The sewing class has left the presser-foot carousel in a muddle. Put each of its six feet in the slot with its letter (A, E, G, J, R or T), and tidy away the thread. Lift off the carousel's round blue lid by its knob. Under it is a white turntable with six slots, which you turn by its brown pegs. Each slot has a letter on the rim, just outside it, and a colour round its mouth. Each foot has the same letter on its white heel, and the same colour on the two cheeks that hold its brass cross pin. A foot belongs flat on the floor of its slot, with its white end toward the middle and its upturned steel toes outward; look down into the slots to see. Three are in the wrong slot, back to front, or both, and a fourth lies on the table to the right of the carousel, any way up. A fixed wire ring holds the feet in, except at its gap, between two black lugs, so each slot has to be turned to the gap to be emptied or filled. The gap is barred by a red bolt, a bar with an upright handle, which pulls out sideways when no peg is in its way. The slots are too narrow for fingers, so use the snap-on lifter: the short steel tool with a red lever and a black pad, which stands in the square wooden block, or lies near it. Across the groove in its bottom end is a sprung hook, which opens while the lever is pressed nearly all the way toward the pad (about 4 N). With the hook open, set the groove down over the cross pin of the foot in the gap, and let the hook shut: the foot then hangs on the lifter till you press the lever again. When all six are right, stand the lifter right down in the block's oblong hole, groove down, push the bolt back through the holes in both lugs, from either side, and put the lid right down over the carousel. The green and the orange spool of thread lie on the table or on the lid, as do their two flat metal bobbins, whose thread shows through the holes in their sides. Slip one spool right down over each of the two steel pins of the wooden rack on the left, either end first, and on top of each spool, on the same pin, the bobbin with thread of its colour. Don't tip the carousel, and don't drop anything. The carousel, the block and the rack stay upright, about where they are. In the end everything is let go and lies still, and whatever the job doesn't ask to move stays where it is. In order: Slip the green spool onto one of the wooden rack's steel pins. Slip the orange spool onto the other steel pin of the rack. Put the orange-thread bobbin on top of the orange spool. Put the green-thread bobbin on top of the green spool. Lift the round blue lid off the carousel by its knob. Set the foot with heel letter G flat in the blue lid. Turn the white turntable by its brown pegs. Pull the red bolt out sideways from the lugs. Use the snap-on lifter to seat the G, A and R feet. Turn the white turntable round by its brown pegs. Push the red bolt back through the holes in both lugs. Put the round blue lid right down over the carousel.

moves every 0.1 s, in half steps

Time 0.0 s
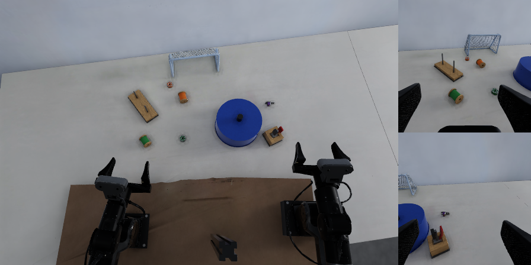C572 R587698305504522597600505495100 L442709291508522597600499492100

L502498504495504508500
L501494506492506517500
L503488512487510529494
L503482514485514537494
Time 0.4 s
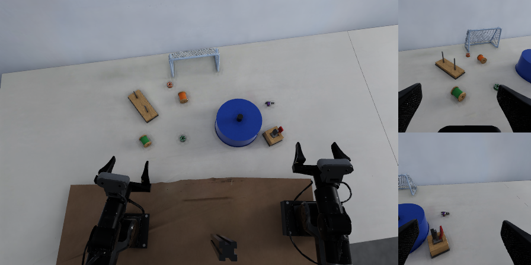C572 R587698305504522597600505495100 L442708292509528596599507488096

L505484516484516541493
L504488518484518543500
L504492518484520545494
L504494518484520545500
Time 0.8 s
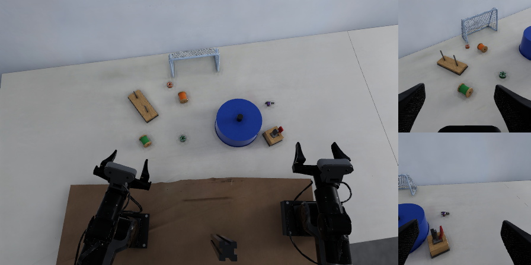C572 R587698305504522597600505495100 L442705295510539591593528477089

L502498518484520545494
L502502518486522545500
L502506518486522545494
L504506518486522545500
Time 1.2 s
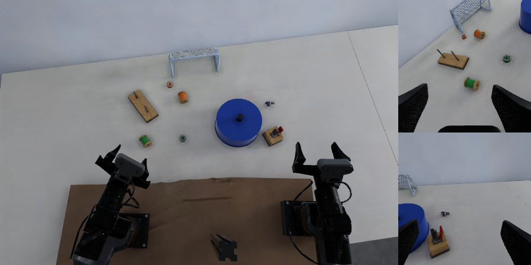C572 R587698305504522597600505495100 L442704298510549586580548464082

L504508518488522545494
L502510518488522543500
L500510518488520543495
L502512518488522543500
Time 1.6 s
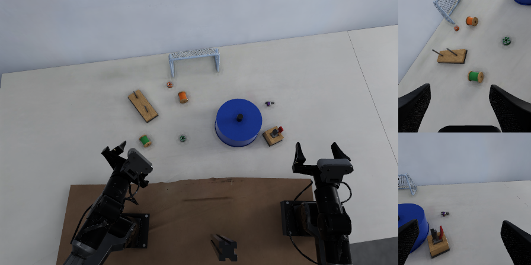C572 R587698305504522597600505495100 L442705301508557581561562451075

L502512518488524543494
L502514518488524543500
L502514518488524543495
L502514518490524543500
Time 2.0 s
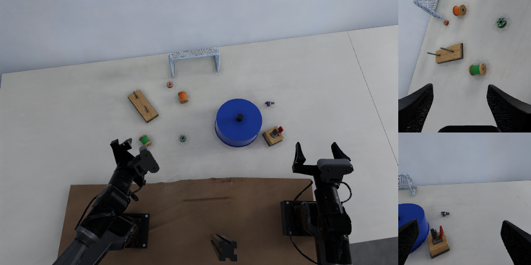C572 R587698305504522597600505495100 L443707304504564576538570439069

L502514520490524543494
L502514520490524543500
L502514518490524543495
L502516518490524543500
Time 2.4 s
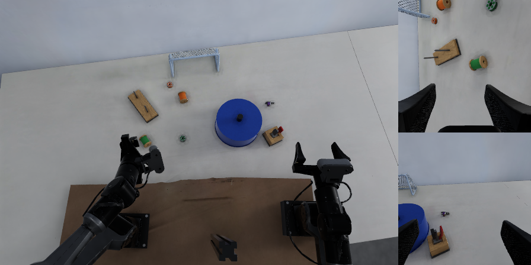C572 R587698305504522597600505495100 L444709307499569572513572432063

L500516518490524543495
L500518518490526543500
L502518518490526545495
L502518518490526545500
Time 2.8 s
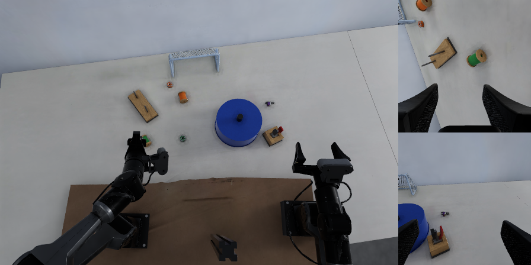C572 R587698305504522597600505495100 L446712310493572569486567427057

L500518520490524543500
L498520520488524543500
L500524518488524545500
L502522518488524545500
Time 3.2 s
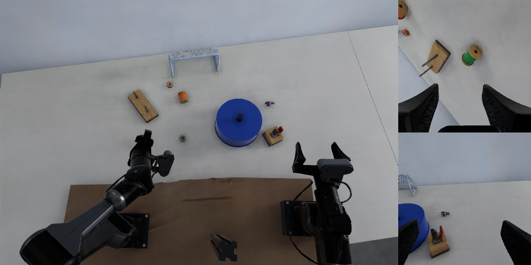C572 R587698305504522597600505495100 L448717313485575564461555426056

L500524518488524543500
L500524518488524543500
L500528518488526543500
L500528518488526545500
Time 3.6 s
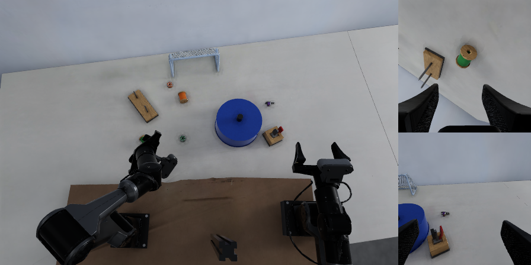C572 R587698305504522597600505495100 L449722316477576561441539429056

L500530518486526545500
L500530518486524545500
L500532518486524543500
L501530516489524539500
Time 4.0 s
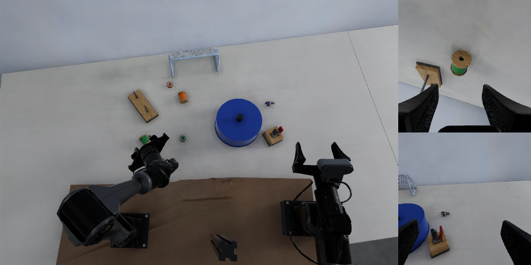C572 R587698305504522597600505495100 L451728318468575558425518436056

L499520514491518531500
L499514512496512524500
L497512510498508518500
L497514510499506514500
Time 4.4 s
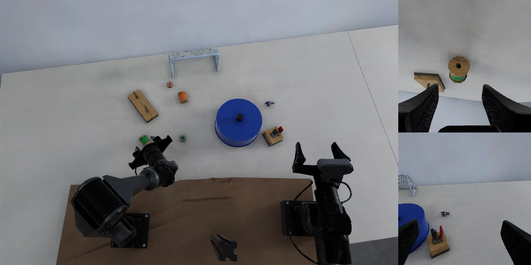C572 R587698305504522597600505495100 L451732319464574557419506441056

L497512510499506512500
L497514510499504508500
L495514510501502506500
L495510508
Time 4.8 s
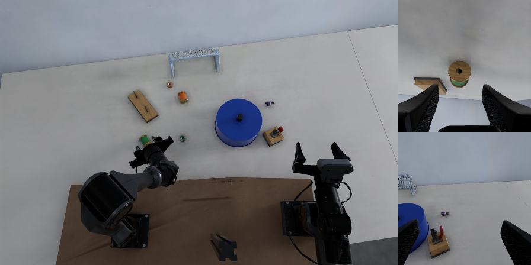C572 R587698305504522597600505495100 L452734320463573558417503444056

L498506504
L496504502
L496504502
L496504502
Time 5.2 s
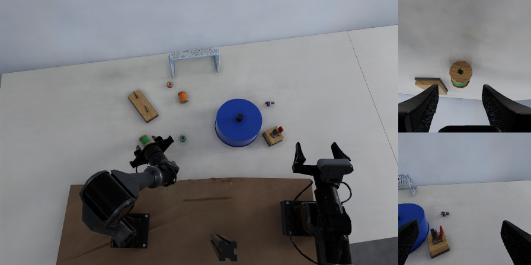C572 R587698305504522597600505495100 L452735321463573558417503444056

L496504500
hold
hold
hold
